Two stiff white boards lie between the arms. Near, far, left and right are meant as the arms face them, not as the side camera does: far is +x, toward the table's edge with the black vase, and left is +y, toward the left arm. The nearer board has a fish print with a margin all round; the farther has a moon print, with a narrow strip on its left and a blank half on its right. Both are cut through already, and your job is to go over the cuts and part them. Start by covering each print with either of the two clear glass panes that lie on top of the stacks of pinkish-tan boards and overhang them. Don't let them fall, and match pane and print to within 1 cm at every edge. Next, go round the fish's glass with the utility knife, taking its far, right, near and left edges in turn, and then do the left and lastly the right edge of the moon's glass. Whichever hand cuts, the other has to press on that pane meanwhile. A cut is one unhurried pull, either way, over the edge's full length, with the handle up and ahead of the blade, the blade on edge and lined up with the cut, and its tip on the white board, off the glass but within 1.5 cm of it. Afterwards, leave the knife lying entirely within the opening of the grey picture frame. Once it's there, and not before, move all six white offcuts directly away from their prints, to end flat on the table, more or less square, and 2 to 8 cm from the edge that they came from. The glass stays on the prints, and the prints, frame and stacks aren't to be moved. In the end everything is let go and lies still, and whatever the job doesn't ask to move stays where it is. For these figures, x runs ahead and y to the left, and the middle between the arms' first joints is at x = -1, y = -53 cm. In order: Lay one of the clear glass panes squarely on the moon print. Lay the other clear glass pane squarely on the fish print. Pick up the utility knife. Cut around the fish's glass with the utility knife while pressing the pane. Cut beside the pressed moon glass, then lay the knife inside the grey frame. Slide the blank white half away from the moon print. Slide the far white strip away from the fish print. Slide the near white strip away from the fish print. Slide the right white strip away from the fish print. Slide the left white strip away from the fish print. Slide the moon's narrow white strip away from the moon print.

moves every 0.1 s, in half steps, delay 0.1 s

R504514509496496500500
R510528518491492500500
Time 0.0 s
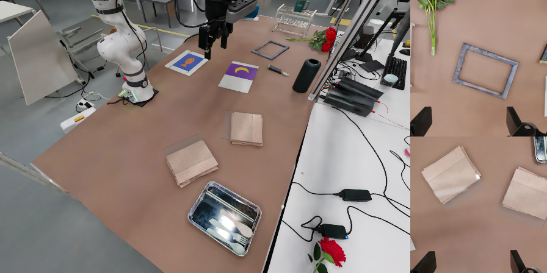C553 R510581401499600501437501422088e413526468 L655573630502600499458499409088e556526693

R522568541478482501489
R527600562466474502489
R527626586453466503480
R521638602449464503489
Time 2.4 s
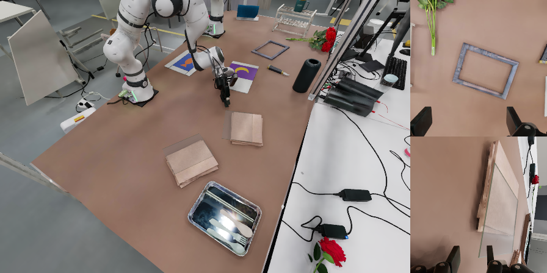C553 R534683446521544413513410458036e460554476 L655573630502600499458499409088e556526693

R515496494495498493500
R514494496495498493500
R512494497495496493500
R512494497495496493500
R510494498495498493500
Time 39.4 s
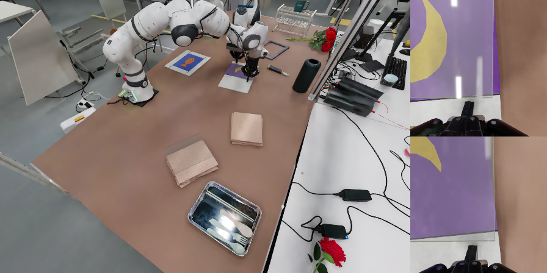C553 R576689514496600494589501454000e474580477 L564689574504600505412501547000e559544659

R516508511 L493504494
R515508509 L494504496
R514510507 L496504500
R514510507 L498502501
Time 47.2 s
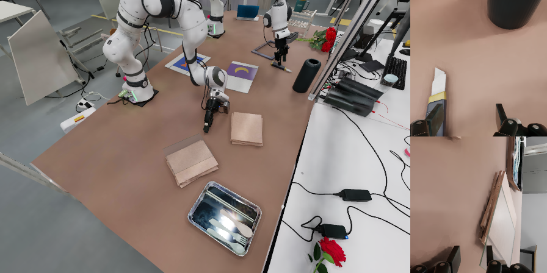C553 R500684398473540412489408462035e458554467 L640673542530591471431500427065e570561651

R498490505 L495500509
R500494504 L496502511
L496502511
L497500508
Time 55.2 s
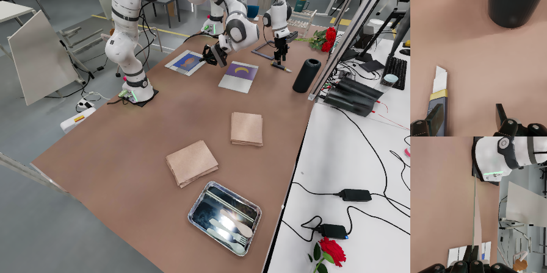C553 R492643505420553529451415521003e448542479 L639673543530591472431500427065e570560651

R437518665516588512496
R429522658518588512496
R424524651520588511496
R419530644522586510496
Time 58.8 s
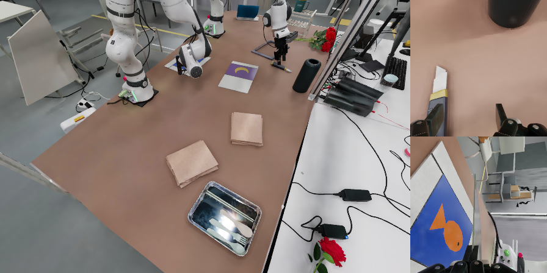C553 R468666554478528594494404527003e440536482 L639673543530591472431500427065e570560651

R497500497
hold
hold
hold
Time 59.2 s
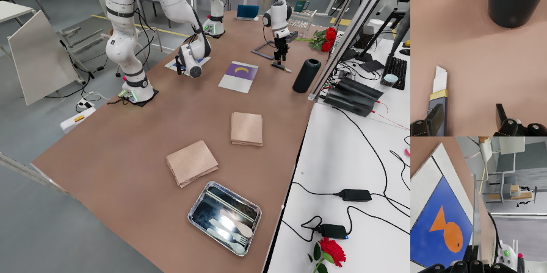C553 R467666554478528594494404527003e439536482 L639673543530591472431500427065e570560651

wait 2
R500504500
R500510500500498500496
R497522499500496500496
R497534497500494500496
R496546495498492501496
R495558493497490499496
R494566492492490497496
R497568493489488496496
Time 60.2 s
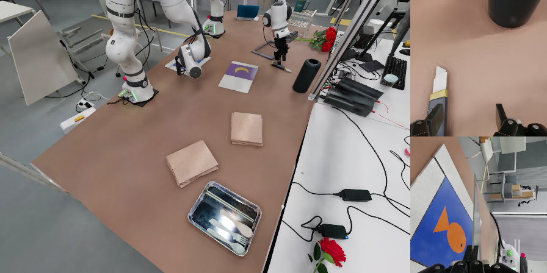C553 R467668553478529593495404528003e440536482 L639673543530591472431500427065e570560651

R498562496487488495496
R500554500486488493496
R497552503482488493496
R495550504479488492496
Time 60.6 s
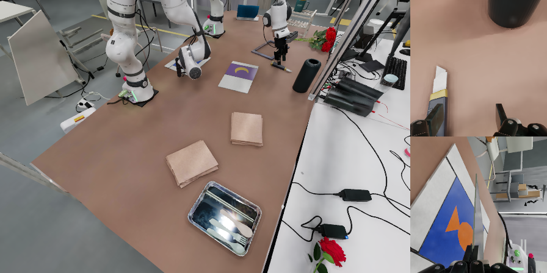C553 R467672552478533592494406533003e441537483 L639673543530591472431500427065e570560651

R494546507477488493496
R494546507473490492496
R494544507473490492496
R492540508476492495495
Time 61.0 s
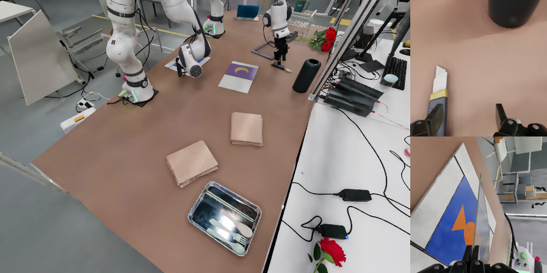C553 R468674552478538590491408537005e440537484 L639673543530591472431500427065e570560651

R492536506481494495495
R490536502484494498495
R489536500484496498494
R489536500487496499494
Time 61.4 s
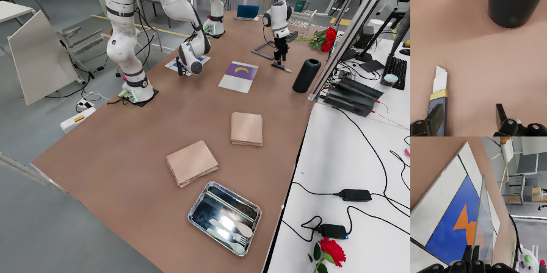C553 R468674553477542588489409540005e439536485 L639673543530591472431500427065e570560651

R489534500487496499494
R490530502488496499494
R489530500489496500494
R490528502489496500494
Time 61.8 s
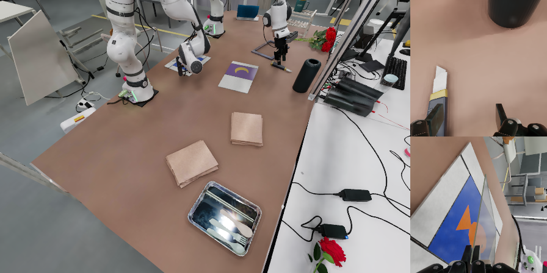C553 R468675553477543587489410541006e439536485 L639673543530591472431500427065e570560651

R490528502489496500493
R490530502491496500493
R489532500490496498493
R489532500490496498493
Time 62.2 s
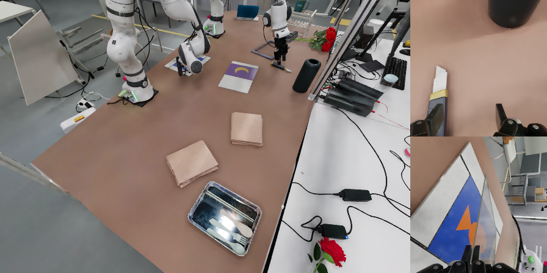C553 R468675553477543587489410542006e439536485 L639673543530591472431500427065e570560651

R492530501491496500493
R492526501494498501493
R492526501494498501493
R494524501
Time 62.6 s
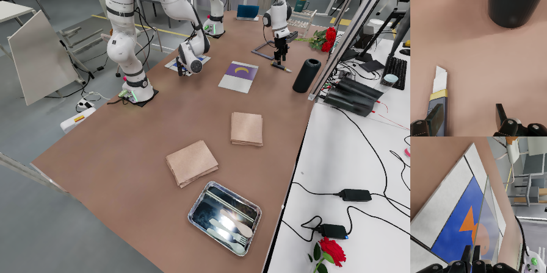C553 R467676553477545586488411543007e438536486 L639673543530591472431500427065e570560651

R494524501
R495522502
R495518502
R496516502
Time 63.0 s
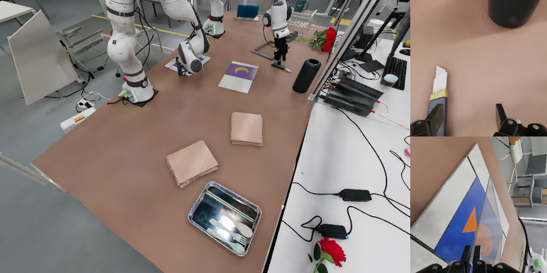C553 R467677553477547585487412545008e438536486 L639673543530591472431500427065e570560651

R496514502
R496514502
R496514502
R499512503
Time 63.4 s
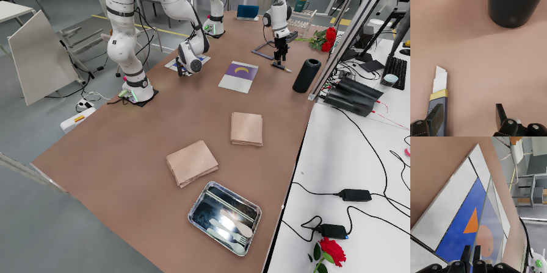C553 R467678553476547585488412546008e439536486 L639673543530591472431500427065e570560651

R501508502
R503504503
R506500504
R508498503
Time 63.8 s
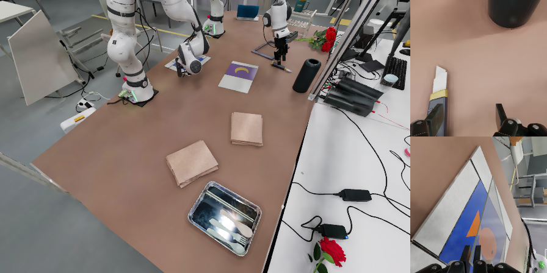C553 R466680553476547585489412546009e440537486 L639673543530591472431500427065e570560651

R508498503
R507498501
R506498499
R505498498
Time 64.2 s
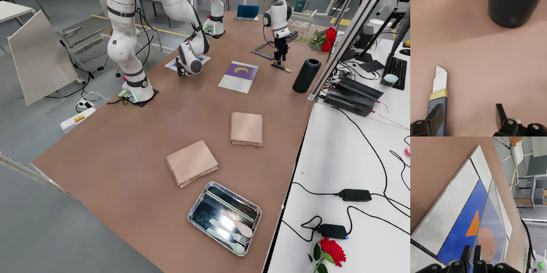C553 R466680553476547585488412546009e440537487 L639673543530591472431500427065e570560651

R505498498
R505498498
R505498498
R507498497502498499491
R512496497
R514496498502496499491
R512496497
R508498494501494502491
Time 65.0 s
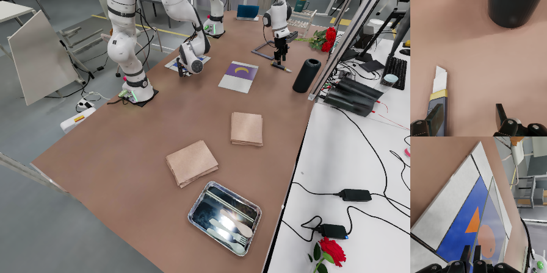C553 R468680554476547585487412545009e441537487 L639673543530591472431500427065e570560651

R504498494
R499498494
R497498493
R494496492
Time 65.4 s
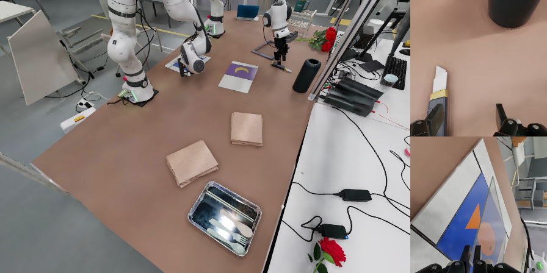C553 R469680554475547584485412545009e442538487 L639673543530591472431500427065e570560651

R494496492
R494496492
R492496492
R492498492
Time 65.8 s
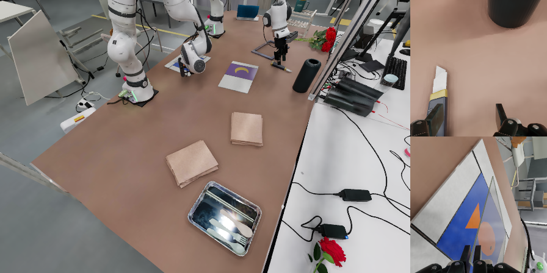C553 R469680554474547584486412545009e442538487 L639673543530591472431500427065e570560651

R493498494
R494498496
R495498498
R495498498
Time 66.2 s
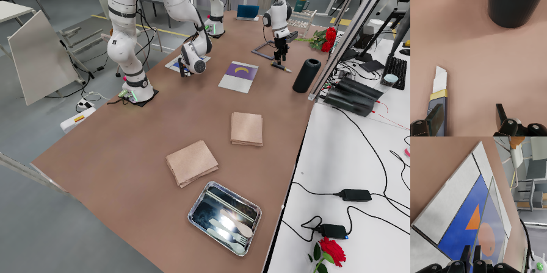C553 R469679553473547584487412545008e442538486 L639673543530591472431500427065e570560651

R496500500
R496500500
R496500500
R496500500
R496500500
R496500500
R496500500
R496498500
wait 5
R501494502
R500488504
R500488504499500498540
R500488504499500498540
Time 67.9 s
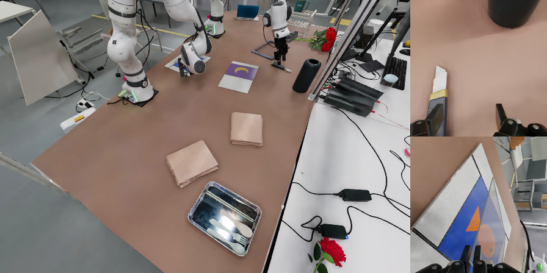C553 R468680553473547584487412545008e442538486 L639673543530591472431500427065e570560651

R500488504499500498540
R505486507501502497540
R510484509501502497540
R510484509501502497540
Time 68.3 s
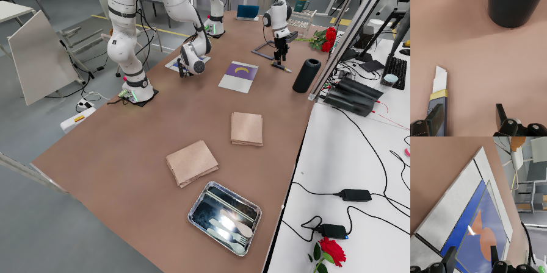C553 R467680553472547584487412545051e442538486 L639673543530591472431500427065e570560651

R510484509501502497530
R510488507501502497517
R506492504
R502498504
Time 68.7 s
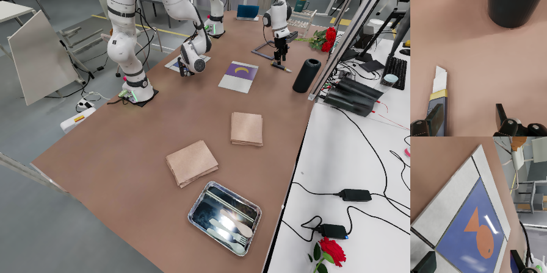C553 R468678553473547584485412545088e441537486 L639673543530591472431500427065e570560651

hold
hold
hold
hold
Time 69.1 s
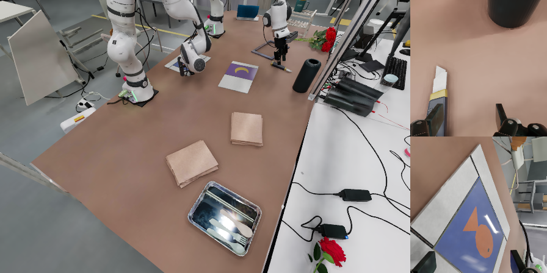C553 R468678553473547584485412545088e440537486 L639673543530591472431500427065e570560651

hold
hold
R502498499
R503496497
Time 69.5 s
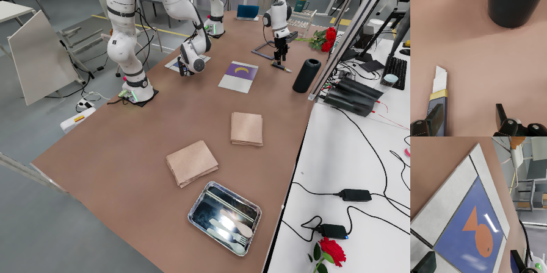C553 R468678553473547584486412545088e440536486 L639673543530591472431500427065e570560651

R504486489
R506476484498500501500
R507458482488500497500
R506444478478500494500
R499430478462498488500
R492422482452494484500
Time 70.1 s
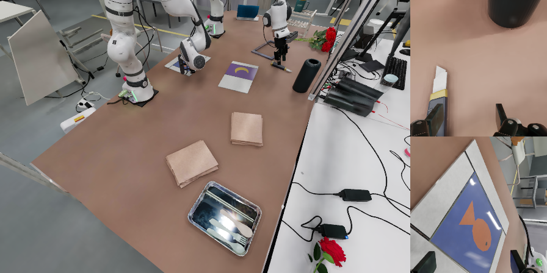C553 R471674553476551583487414549088e434533487 L639673543530591472431500427065e570560651

R485430487453492483500
R484442488463494486500
R486466484475494489500
R490490478484496494500
